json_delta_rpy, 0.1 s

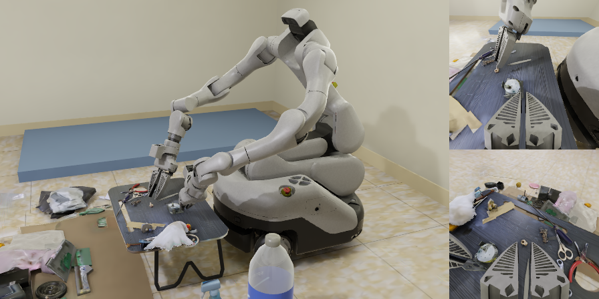R 612 -47 46, 45 26 -86, 50 -87 0, 32. L 514 75 33, 4 -68 -73, -100 -5 0, 10. Base. Camera 960 1651 872, -34 -87 -34, -93 36 0

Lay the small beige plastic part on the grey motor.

{"right": {"position": {"x": 2.4, "y": 2.1, "z": -5.6}, "grip": 0.29}, "left": {"position": {"x": -0.3, "y": 8.2, "z": 8.5}, "grip": 0.14}}
